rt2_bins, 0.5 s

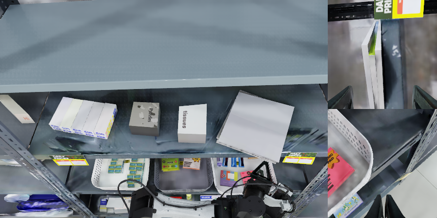R 150 -334 94, 61 -36 -71, -59 -80 -9, 6. L 147 -234 378, 91 -41 -2, 0 4 -100, 60. Camera -254 1 1240, 60 10 -79, 6 -99 -8

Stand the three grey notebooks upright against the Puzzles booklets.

0 128 128 128 128 128 128 241 128 128 129 128 128 128 100
